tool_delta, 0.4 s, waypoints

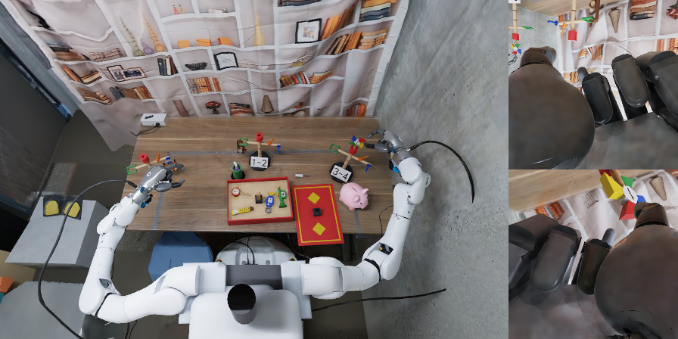R 479 1065 709, -60 71 37, -55 -2 -83, 34, tips -38 -143 234, -37 -186 234, -9 -140 134, 11 -142 126, 27 -153 114. L -336 1089 558, 77 59 26, -2 -39 92, 36, tips -41 147 228, -41 192 229, -13 148 138, 9 151 137, 24 157 120. Camera 1416, -2 88 47, 100 2 0

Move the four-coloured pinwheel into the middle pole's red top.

R502499553500500500499 L500500500500500500500i500500500
